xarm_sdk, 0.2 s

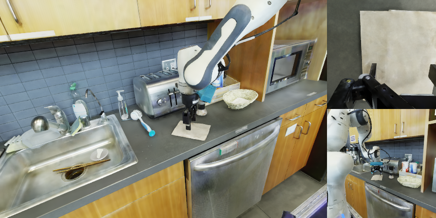R 536 223 31, 0 0 -100, -61 79 0, 78. Camera -3 598 439, 82 -37 -43, -46 -88 -11
arm.set_servo_cartesian([536.4, 222.8, 31.4, -180.0, -0.1, -142.6])
arm.set_gripper_position(759)

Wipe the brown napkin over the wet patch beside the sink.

arm.set_servo_cartesian([536.4, 222.3, 31.9, -180.1, 0.0, -142.7])
arm.set_gripper_position(763)
